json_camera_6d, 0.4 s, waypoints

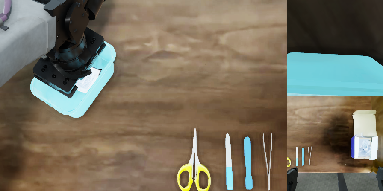R 291 -3 388, 10 -17 98, 99 0 -10, 90. L -118 -42 739, -7 23 97, 51 -83 23, 51. Camera 700, -8 -30 -95
{"right": {"position": [0.291, -0.003, 0.388], "rotation": [-0.020, -0.985, -0.172, 0.995, -0.002, -0.102], "gripper": 0.090}, "left": {"position": [-0.118, -0.042, 0.739], "rotation": [-0.858, -0.510, 0.056, 0.509, -0.830, 0.231], "gripper": 0.051}}

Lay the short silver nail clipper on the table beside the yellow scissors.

{"right": {"position": [0.291, -0.003, 0.388], "rotation": [-0.020, -0.985, -0.173, 0.995, -0.002, -0.102], "gripper": 0.090}, "left": {"position": [-0.121, -0.064, 0.668], "rotation": [-0.854, -0.517, 0.058, 0.516, -0.826, 0.228], "gripper": 0.045}}
